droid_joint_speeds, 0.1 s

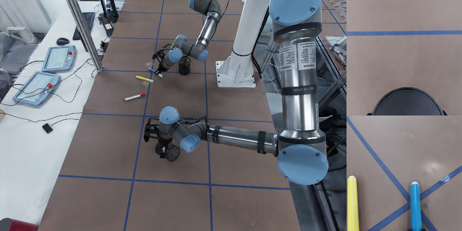R joints 23 -24 55 -90 72 110, 554 19 18, 46 -33 -82, -59 -80 0, 14. L joints -61 -81 -98 -125 -122 -43, 461 650 94, 14 2 -99, 0 -100 -2, 85. Camera 369 1098 1067, 4 -56 -83, -100 -5 -1

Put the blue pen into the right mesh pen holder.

[0.06, -0.11, 0.49, -0.35, 0.12, -0.13, 0.92, 0.59, 0.28, 0.09, -0.93, 1.28, -0.44, 0.23]
